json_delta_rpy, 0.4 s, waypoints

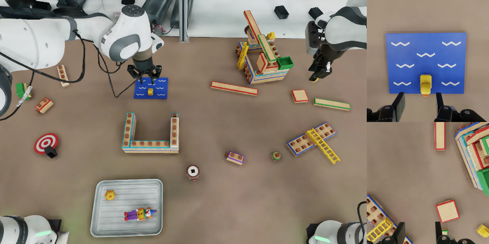R 561 -477 241, -1 0 -100, 98 -18 0, 43. L 621 163 97, 0 1 -100, 0 -100 -1, 44. Camera 11 -1 904, 45 0 -89, 2 -100 1

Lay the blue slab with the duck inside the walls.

{"right": {"position": {"x": -1.1, "y": 0.4, "z": 1.0}, "rotation": {"roll": 0.0, "pitch": 0.0, "yaw": 0.2}, "grip": 0.50}, "left": {"position": {"x": -0.3, "y": -3.4, "z": -71.1}, "rotation": {"roll": -0.2, "pitch": -0.3, "yaw": 0.4}}}
